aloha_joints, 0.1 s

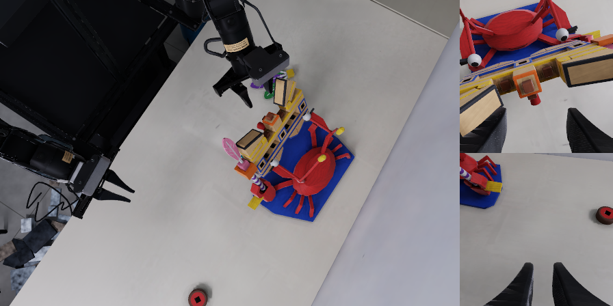R joints 14 37 -25 -4 31 5, 223 -267 227, 79 11 -60, 15 -99 3, 15. L joints -41 91 -92 11 64 -21, 351 72 284, 52 -17 -84, -34 -94 -1, 51. Camera 453 -195 964, -12 18 -98, 84 55 0
[-0.718, 1.580, -1.614, 0.200, 1.111, -0.368, 0.51, 0.251, 0.653, -0.437, -0.073, 0.533, 0.092, 0.15]

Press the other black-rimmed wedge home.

[-0.744, 1.610, -1.655, 0.232, 1.133, -0.207, 0.52, 0.251, 0.653, -0.437, -0.073, 0.533, 0.092, 0.16]
